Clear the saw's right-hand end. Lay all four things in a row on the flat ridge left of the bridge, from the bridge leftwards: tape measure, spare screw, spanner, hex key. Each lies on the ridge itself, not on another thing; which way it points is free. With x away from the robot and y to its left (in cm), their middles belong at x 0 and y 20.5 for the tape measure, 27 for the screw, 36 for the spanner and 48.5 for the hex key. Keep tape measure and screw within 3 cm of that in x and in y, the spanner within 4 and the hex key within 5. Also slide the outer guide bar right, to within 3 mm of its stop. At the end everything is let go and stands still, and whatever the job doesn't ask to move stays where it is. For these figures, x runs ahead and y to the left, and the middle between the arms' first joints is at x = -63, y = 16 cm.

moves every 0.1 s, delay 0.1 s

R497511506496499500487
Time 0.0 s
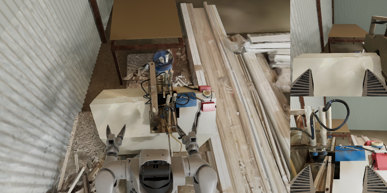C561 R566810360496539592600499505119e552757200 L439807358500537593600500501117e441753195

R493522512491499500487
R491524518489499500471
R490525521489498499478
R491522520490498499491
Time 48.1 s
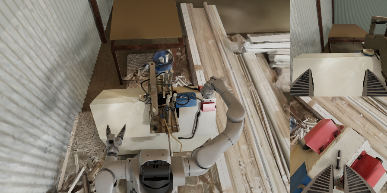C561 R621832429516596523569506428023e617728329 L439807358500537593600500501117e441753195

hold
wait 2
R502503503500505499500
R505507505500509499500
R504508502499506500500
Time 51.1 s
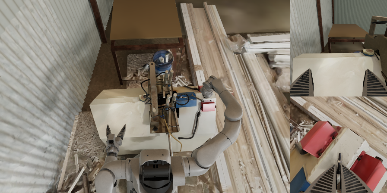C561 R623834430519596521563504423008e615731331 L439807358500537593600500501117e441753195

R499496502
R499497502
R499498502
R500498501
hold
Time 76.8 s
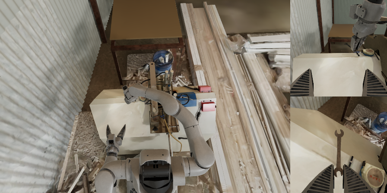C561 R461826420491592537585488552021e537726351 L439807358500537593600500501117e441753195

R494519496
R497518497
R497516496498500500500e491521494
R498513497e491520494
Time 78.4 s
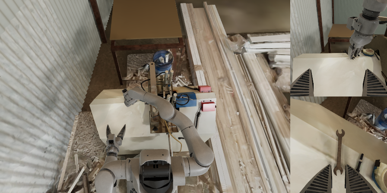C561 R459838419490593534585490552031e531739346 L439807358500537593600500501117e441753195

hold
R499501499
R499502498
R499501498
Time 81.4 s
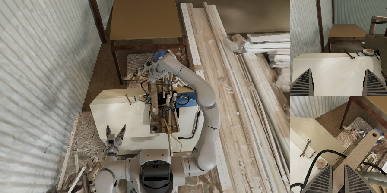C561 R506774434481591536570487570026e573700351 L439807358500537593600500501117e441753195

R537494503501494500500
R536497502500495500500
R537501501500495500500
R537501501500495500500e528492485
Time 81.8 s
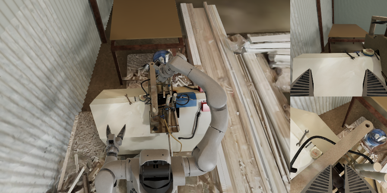C561 R519774435479591534564486575026e584698347 L439807358500537593600500501117e441753195

R536503500500495500495e528493484
R534500501502494501495
R534504499501495501500
R535507498501495500500
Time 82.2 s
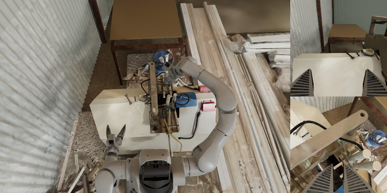C561 R534776435476592532558487580021e596697342 L439807358500537593600500501117e441753195

R534509497502495500500
R532511496502496500500
R531513495502496500500
R531515495502496501500
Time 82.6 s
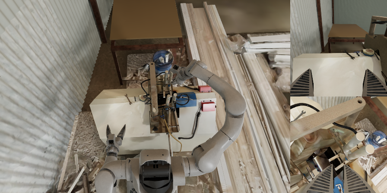C561 R549783434474591533552484584021e607701335 L439807358500537593600500501117e441753195

R530516494502496501500
R529518493502496500500
R527520493502496500500e521521481
R526520493503497501500e520523480
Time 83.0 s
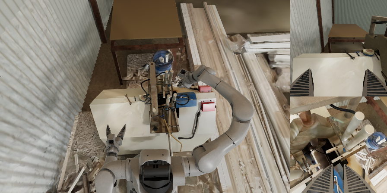C561 R560789432473590534547482586021e615706328 L439807358500537593600500501117e441753195

R524528488502497501500
R524529488502497501500
R523527490502497501500
R524528489502497500500
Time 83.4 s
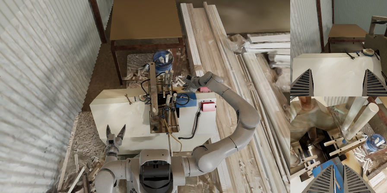C561 R570799430470588537543478588021e622714320 L439807358500537593600500501117e441753195

R523529488502497500500
R523528488502498501500
R523528489502498501500
R523529489503497500500
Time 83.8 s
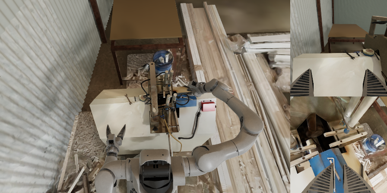C561 R579809426469587539540475588021e627721312 L439807358500537593600500501117e441753195

R524529489503497500500
R522529491
R518528494501498501500
R515525495
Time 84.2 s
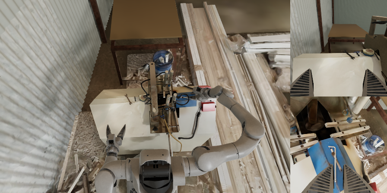C561 R588819424467585541536471589021e629726306 L439807358500537593600500501117e441753195

R513522494501499500500
R509516495
R505514497
R503513500
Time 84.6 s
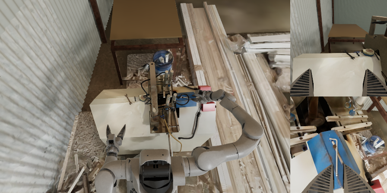C561 R592826423466584542535470589021e629729305 L439807358500537593600500501117e441753195

R501512500
R499510500
R499508500e499493506
R499507499e499492506
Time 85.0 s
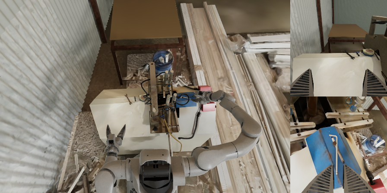C561 R593831423466584541535471589021e629729307 L439807358500537593600500501117e441753195

R499497507502499500500
R499500505
R500504501
R499504499
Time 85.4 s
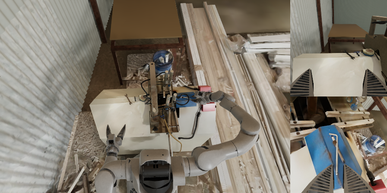C561 R593832424466584542534469589021e628728308 L439807358500537593600500501117e441753195

R499502499
hold
hold
R499501499
hold
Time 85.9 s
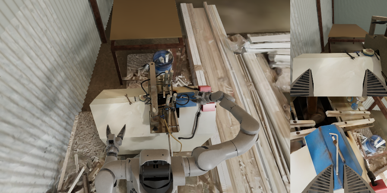C561 R593832424466584542535469589021e628728308 L439807358500537593600500501117e441753195

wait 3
R499505500
R497509500
R498509500500500500495
R499506501500500500495
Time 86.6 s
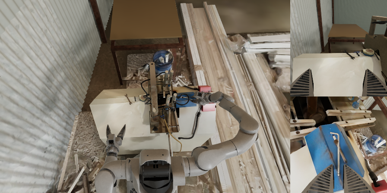C561 R592835424466584542535470589020e628728309 L439807358500537593600500501117e441753195

R500503502500500500495
R499501502
R499500502e499494505
R499499503e499493505
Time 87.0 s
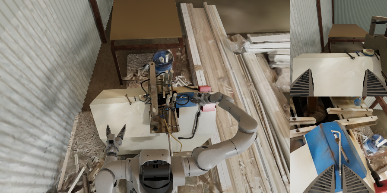C561 R592837424466584542535470589014e628729310 L439807358500537593600500501117e441753195

R500500500500500500500
R500500500
R500498501
R501493501
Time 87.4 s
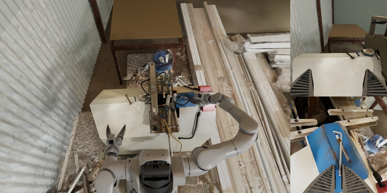C561 R592837422465584542536471589014e628729309 L439807358500537593600500501117e441753195

R501493501
R502496501
R502498500
R502498500
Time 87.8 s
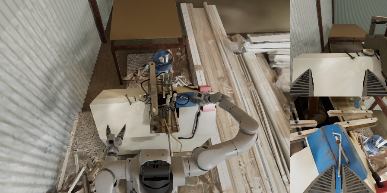C561 R591835423465584542536471589014e628729308 L439807358500537593600500501117e441753195

R504499501501503499500
R505501502501507497500
R503500502501505498500
R500498502
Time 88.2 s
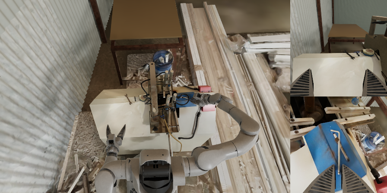C561 R593836423469584544539469587014e628729307 L439807358500537593600500501117e441753195

R500499502
R500500502e499492505
Re499491506
R499494507
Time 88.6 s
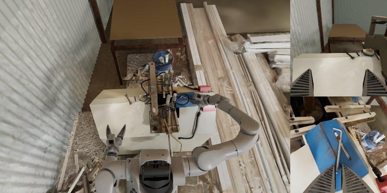C561 R593837422469584544541470586014e628728307 L439807358500537593600500501117e441753195

R500500500500500500500
R500500500
hold
hold
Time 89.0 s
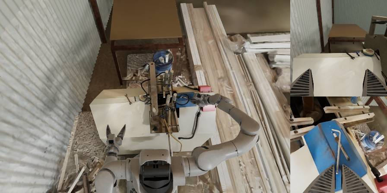C561 R593837423469584544541470586014e629728307 L439807358500537593600500501117e441753195

hold
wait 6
R500500500500500500495
R500500500500500500495
R500500500500500500495
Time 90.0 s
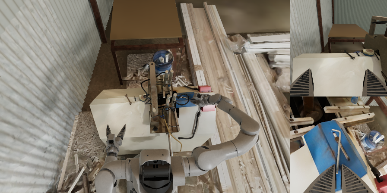C561 R593837423469584544541470586009e628728307 L439807358500537593600500501117e441753195

R500500500500500500495
R500500500500500500495
R500500500500500500495
R500500500500500500495
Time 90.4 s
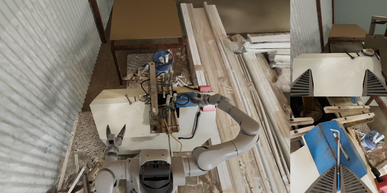C561 R593837423469584544541470586005e629728307 L439807358500537593600500501117e441753195

R500500500500500500507
R500498500500504500500
R500496500500508500500
R501491500500508500500
R502487501500506500500
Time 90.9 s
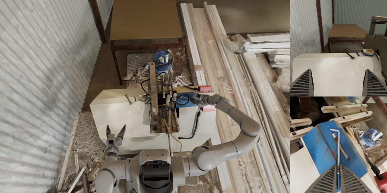C561 R592836422472584546546470584005e629728306 L439807358500537593600500501117e441753195

R502491501500504500500
R501496501
R501499501
R502499500
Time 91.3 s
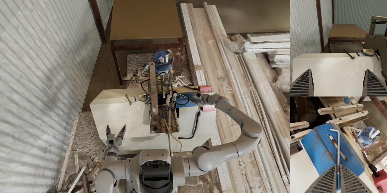C561 R592833422473584547549470582005e629728305 L439807358500537593600500501117e441753195

R502499500
R502499500
hold
hold
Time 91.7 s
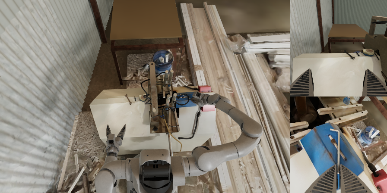C561 R593833423474584547549470582005e629727305 L439807358500537593600500501117e441753195

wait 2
R497485497
R495470494
R487456503502499499500
R480451510503499499500
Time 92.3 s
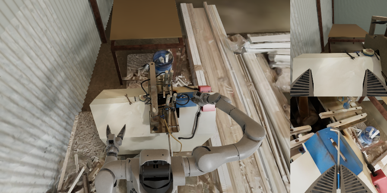C561 R591826421474585546550471582005e630726303 L439807358500537593600500501117e441753195

R476449513503499500500
R474450513503499500500
R474451513503499500500
R474451513
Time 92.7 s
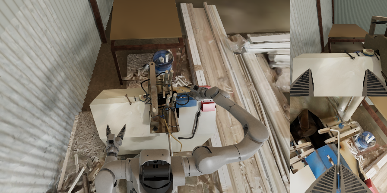C561 R581807424473583549549468581005e629721304 L439807358500537593600500501117e441753195

R472452513503499499500
R469454512503499499500
R465459510503499499500
R463462510503499499500
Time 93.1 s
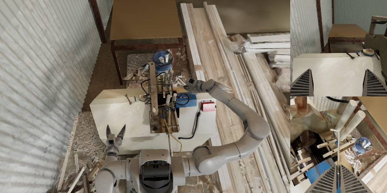C561 R569789429473581551550466580005e627713310 L439807358500537593600500501117e441753195

R464472507
R467479506502499499500
R469484504
R467489502502499499500
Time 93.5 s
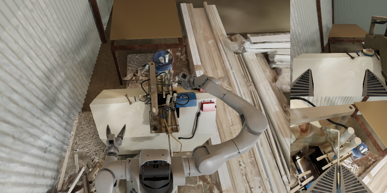C561 R555777431473580554549463579005e622705317 L439807358500537593600500501117e441753195

R465491503
R466494501501498499500
R466496501e487499519
R464498501502499500500e486501520
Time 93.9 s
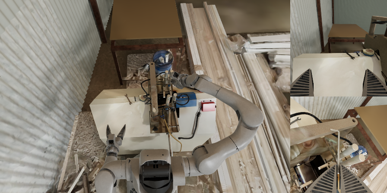C561 R541772432473578556548461578005e617700324 L439807358500537593600500501117e441753195

R466506498
R464503498501499499500
R462500500
R463502499501499500500
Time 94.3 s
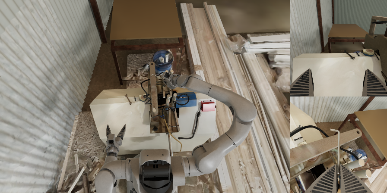C561 R525771432473577558548459577005e610699332 L439807358500537593600500501117e441753195

R463502500502499500500e481505520
R461502500e479507521
R464508498500499499500
R464507498
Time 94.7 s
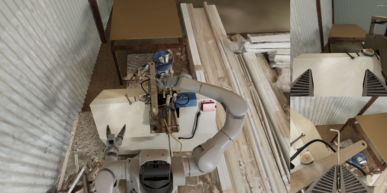C561 R513771432472575560548457576005e603699338 L439807358500537593600500501117e441753195

R461506498501499500500
R461505499
R460508498501498501500
R460510498e474513517
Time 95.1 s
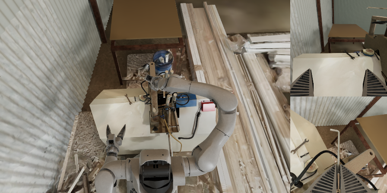C561 R498773431473574561547455576005e591699345 L439807358500537593600500501117e441753195

R461512496e473515517
R466520494
R466521494
R464519494499499500500
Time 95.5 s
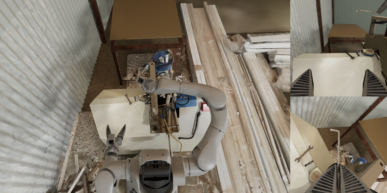C561 R486777430472574561547455576005e583703350 L439807358500537593600500501117e441753195

R465521494498499501500
R466523494498499501500
R468524493497499501500
R470527492497499501500e475524508
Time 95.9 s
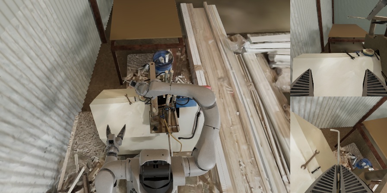C561 R474785428472575559546456577005e572707353 L439807358500537593600500501117e441753195

R471530492497500501500e476527507
R475532492497500500500
R474530492497499500500
R473530493497499500500
